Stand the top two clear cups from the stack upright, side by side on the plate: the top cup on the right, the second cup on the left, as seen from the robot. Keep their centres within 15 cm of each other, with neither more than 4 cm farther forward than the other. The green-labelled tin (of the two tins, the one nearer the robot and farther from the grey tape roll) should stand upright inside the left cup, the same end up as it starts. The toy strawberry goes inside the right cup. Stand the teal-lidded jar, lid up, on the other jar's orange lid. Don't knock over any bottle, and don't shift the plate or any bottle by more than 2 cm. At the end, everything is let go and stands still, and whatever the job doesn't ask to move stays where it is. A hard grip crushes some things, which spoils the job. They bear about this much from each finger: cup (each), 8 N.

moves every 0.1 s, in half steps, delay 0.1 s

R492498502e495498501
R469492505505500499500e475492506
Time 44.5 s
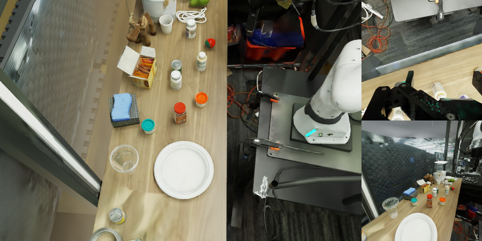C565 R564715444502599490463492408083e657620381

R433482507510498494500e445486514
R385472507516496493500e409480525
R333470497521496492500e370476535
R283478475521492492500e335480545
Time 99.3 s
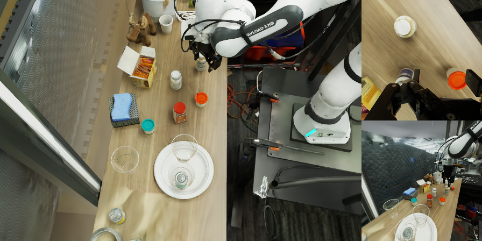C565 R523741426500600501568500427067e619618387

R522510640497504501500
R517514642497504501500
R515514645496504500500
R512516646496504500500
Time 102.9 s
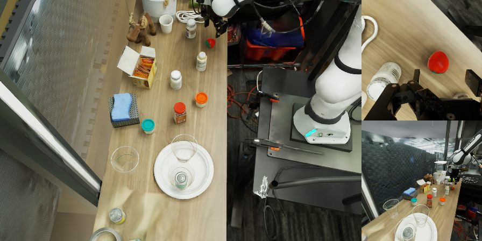C565 R535758478500600499560499420067e610627415

R499554495
R498542499
R498538499
R499532502
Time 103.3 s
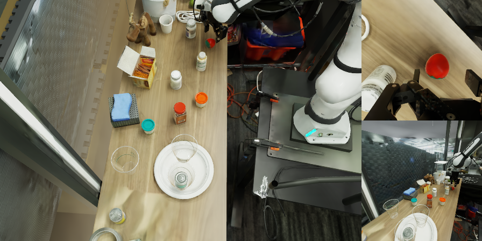C565 R535764477500600499561499421067e609629417

R499530502
R501530503
R501532503
R501532503
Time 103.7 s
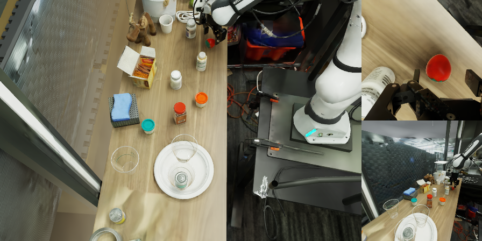C565 R535767477500600499561499421067e608630419

R501530503
R501524503
R501518503
R501512503
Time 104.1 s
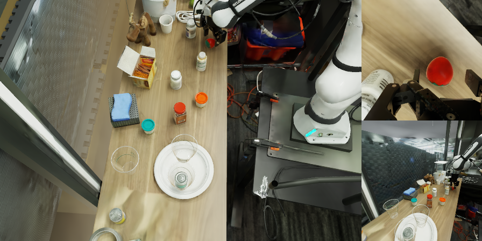C565 R535769477500600499561499421067e607631421

R501510503
R500508500
R499506497
R499504497
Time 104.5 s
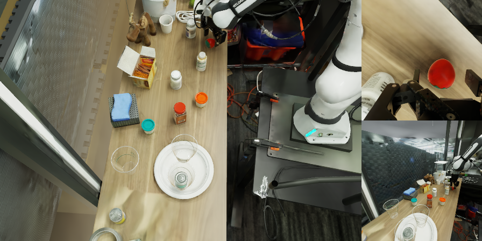C565 R535770477500600500559500420067e606631421

hold
hold
hold
hold
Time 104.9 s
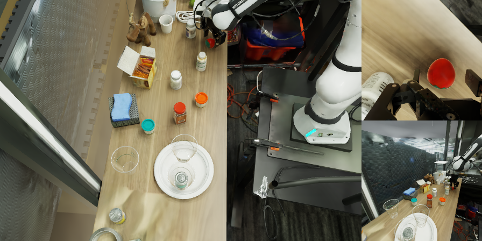C565 R535771477500600500559500419067e606631421

R500498500500500500460
R501498498500500500460
R501498498500500500461
R501498498500500500470
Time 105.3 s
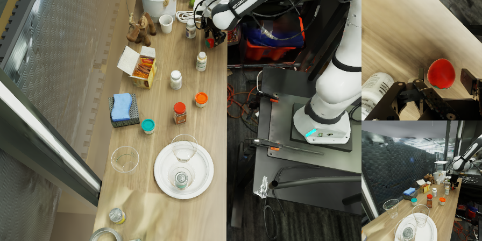C565 R535771477500600500559500419051e606631421

R501498498500500500478
R501498498500500500485
R500498500500500500485
R500498500500500500485
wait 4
R500450500
R500402500
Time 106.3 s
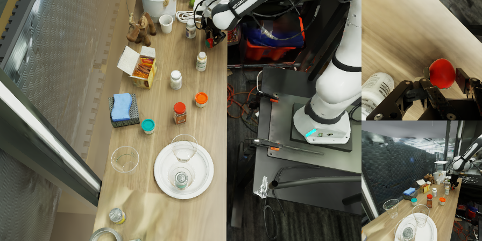C565 R535771477500600500559500419040e607631420

R502358497
R502332492
R497334466
R491350439
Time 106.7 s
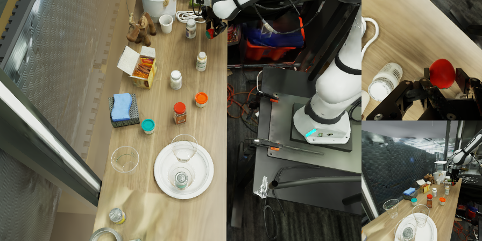C565 R534753478500600502558502418040e611626412

R483398398494496499490
R477438366494496499490
R474472343494498499490
R475490333
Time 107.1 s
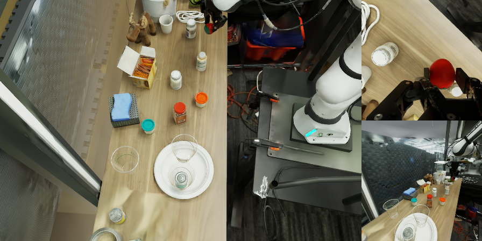C565 R530737465500600502559502419040e617620400

R477492334
R479490337
R477488341
R476486342
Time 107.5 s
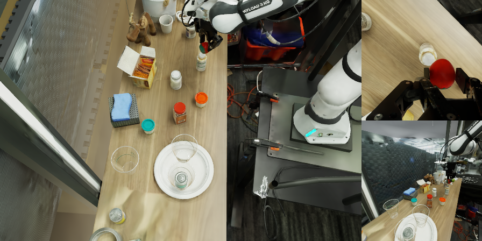C565 R525737440501600501559500420040e619619390

R475486344
R473486345
R473486345
R473486345
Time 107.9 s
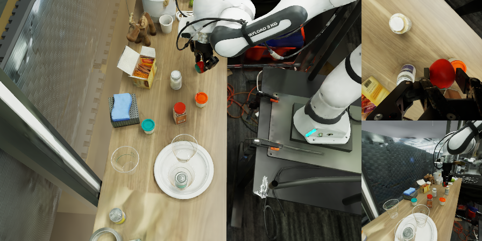C565 R520736417500600501559501420040e621618383

R473486345
R472488347
R470486346
R465484345
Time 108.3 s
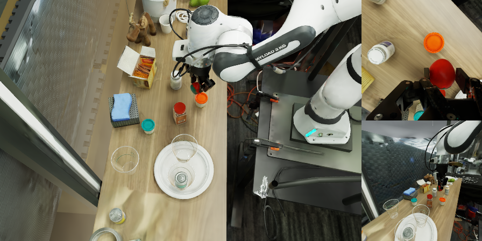C565 R515736394500600502559502420040e622618379

R459482344
R456484342
R454488348495500497490
R453490354493500496490
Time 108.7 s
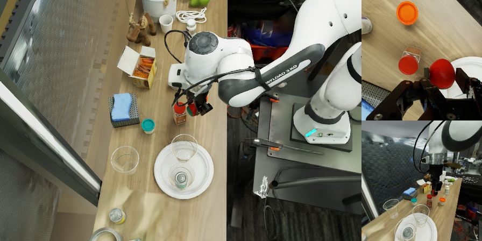C565 R511734371498600503559503419040e621618377

R455496372494500494490
R458502385494500494490
R463512409492500493490
R469520426492500493490
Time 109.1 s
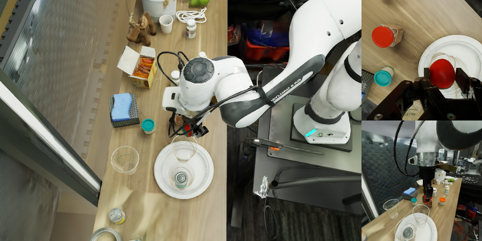C565 R507734352497600503559504419040e615619379

R475522451492500493490
R478520466494500494490
R480510479496500495490
R481502484
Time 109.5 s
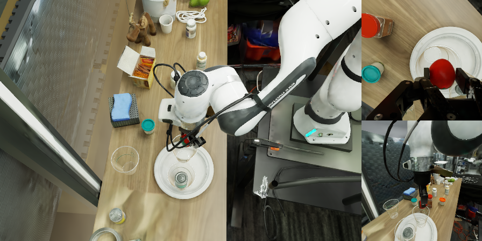C565 R506738346499600502559502419040e609621382

R483496485
R485494486
R485492486
R486492487
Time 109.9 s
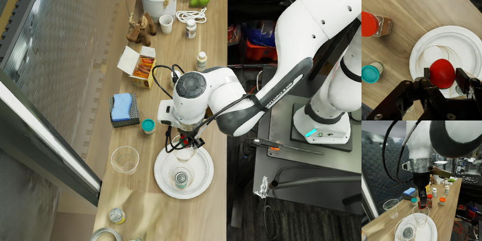C565 R505738346499600502559502419040e607621382

R490494489
R494498494
hold
hold
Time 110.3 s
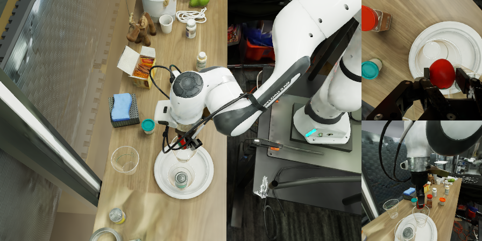C565 R503737344500600500559500419040e606622383

hold
hold
hold
hold
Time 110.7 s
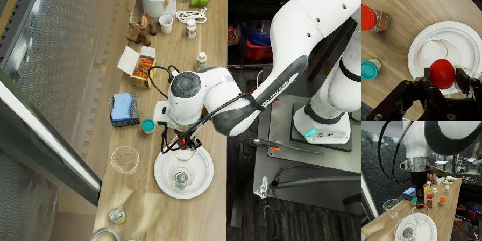C565 R503738344500600500559500419040e604622384

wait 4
R501526503
R501554503
R502576501
R500586496
R500580493
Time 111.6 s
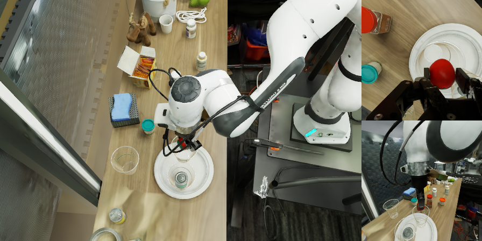C565 R504743345501600502559501419040e602623385

R498570492
R496556491
R497546494
R497538494
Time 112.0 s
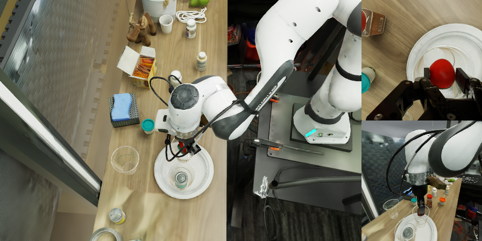C565 R504751345502600501559500419040e596626388

R499534495
R499532495
R499532495
R499534495
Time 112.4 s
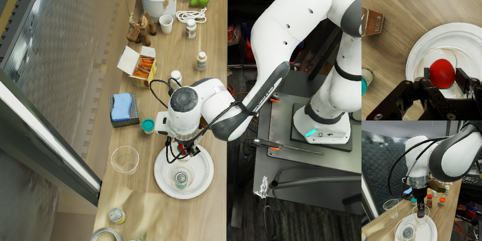C565 R503755345502600501559500419040e594627389

R501530494
R501524494
R501518494
R500514496
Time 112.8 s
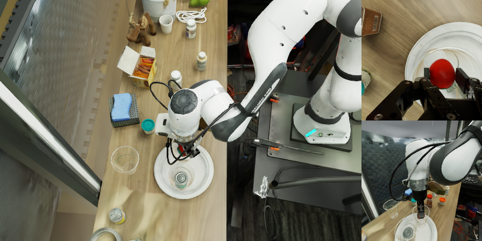C565 R503757345502600501559500419040e593628389

R500514496
R500512496
R502512497
R501508498
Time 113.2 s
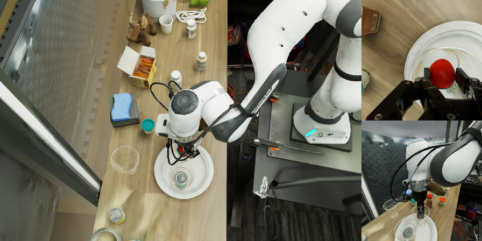C565 R503758344501600501559500419040e592628389

R500504500
hold
hold
hold
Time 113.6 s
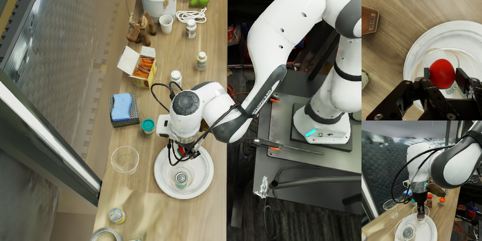C565 R503759344500600500559500419040e592628389

R500498500500500500514
hold
hold
R500498500500500500496
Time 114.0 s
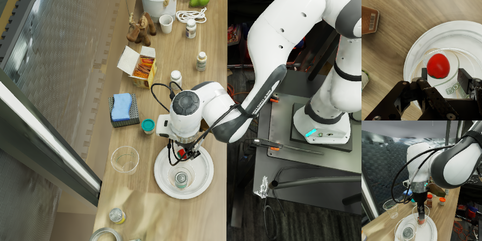C565 R503759344500600500559500419050e592628389

R500498500500500500489
R500500500500500500490
hold
hold
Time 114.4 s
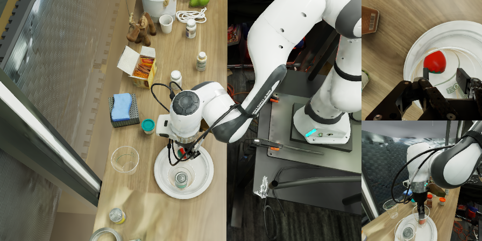C565 R503759344500600500559500419043e592628389

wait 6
R500470500
R500442500
R500416500
R505396503
R491396520501504498500
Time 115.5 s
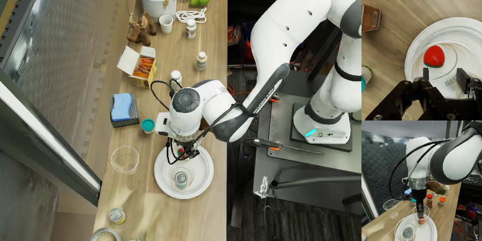C565 R502754343499600500558500418043e595627388

R474404536499512497500
R447438559500522496500
R423470576499532495500
R407496584497540494529
